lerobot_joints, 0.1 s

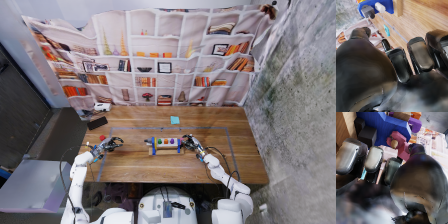R joints -27 -44 -67 -60 70 40 20, 583 -111 125, 20 87 45, -91 0 41, 18, tips 44 -153 236, 45 -179 235, 36 -146 143, 59 -145 137, 72 -151 119. L joints 60 50 -8 -84 -31 3 -45, 523 336 187, -2 -98 -21, 82 10 -56, 29, tips -44 154 224, -43 193 222, -21 159 126, 2 160 127, 18 171 111. Camera -65 37 1289, 62 -3 -78, -2 -100 2
{"right_j1.pos": -26.8, "right_j2.pos": -44.1, "right_j3.pos": -67.4, "right_j4.pos": -60.3, "right_j5.pos": 70.1, "right_j6.pos": 39.6, "right_j7.pos": 20.5, "right_grip.pos": 19, "right_thumb_x.pos": 44.3, "right_thumb_y.pos": -152.7, "right_thumb_z.pos": 236.0, "right_index_x.pos": 45.4, "right_index_y.pos": -179.5, "right_index_z.pos": 234.9, "right_middle_x.pos": 36.0, "right_middle_y.pos": -145.8, "right_middle_z.pos": 142.9, "right_ring_x.pos": 59.4, "right_ring_y.pos": -145.4, "right_ring_z.pos": 137.5, "right_little_x.pos": 71.8, "right_little_y.pos": -151.1, "right_little_z.pos": 118.6, "left_j1.pos": 60.3, "left_j2.pos": 50.4, "left_j3.pos": -7.6, "left_j4.pos": -83.6, "left_j5.pos": -30.6, "left_j6.pos": 3.1, "left_j7.pos": -45.1, "left_grip.pos": 31, "left_thumb_x.pos": -43.7, "left_thumb_y.pos": 153.7, "left_thumb_z.pos": 224.0, "left_index_x.pos": -42.8, "left_index_y.pos": 193.4, "left_index_z.pos": 222.1, "left_middle_x.pos": -20.7, "left_middle_y.pos": 159.5, "left_middle_z.pos": 126.4, "left_ring_x.pos": 1.8, "left_ring_y.pos": 160.0, "left_ring_z.pos": 126.6, "left_little_x.pos": 18.1, "left_little_y.pos": 171.4, "left_little_z.pos": 111.1}

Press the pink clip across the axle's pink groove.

{"right_j1.pos": -26.9, "right_j2.pos": -44.1, "right_j3.pos": -67.3, "right_j4.pos": -60.5, "right_j5.pos": 69.9, "right_j6.pos": 39.6, "right_j7.pos": 20.3, "right_grip.pos": 33, "right_thumb_x.pos": 42.8, "right_thumb_y.pos": -148.3, "right_thumb_z.pos": 238.0, "right_index_x.pos": 44.7, "right_index_y.pos": -182.8, "right_index_z.pos": 236.2, "right_middle_x.pos": 35.9, "right_middle_y.pos": -145.9, "right_middle_z.pos": 142.7, "right_ring_x.pos": 59.4, "right_ring_y.pos": -145.4, "right_ring_z.pos": 137.5, "right_little_x.pos": 71.8, "right_little_y.pos": -151.1, "right_little_z.pos": 118.6, "left_j1.pos": 60.3, "left_j2.pos": 50.4, "left_j3.pos": -7.6, "left_j4.pos": -83.6, "left_j5.pos": -30.6, "left_j6.pos": 3.1, "left_j7.pos": -45.1, "left_grip.pos": 32, "left_thumb_x.pos": -43.7, "left_thumb_y.pos": 153.8, "left_thumb_z.pos": 224.0, "left_index_x.pos": -42.8, "left_index_y.pos": 193.4, "left_index_z.pos": 222.1, "left_middle_x.pos": -20.8, "left_middle_y.pos": 159.5, "left_middle_z.pos": 126.4, "left_ring_x.pos": 1.8, "left_ring_y.pos": 160.0, "left_ring_z.pos": 126.6, "left_little_x.pos": 18.1, "left_little_y.pos": 171.4, "left_little_z.pos": 111.1}
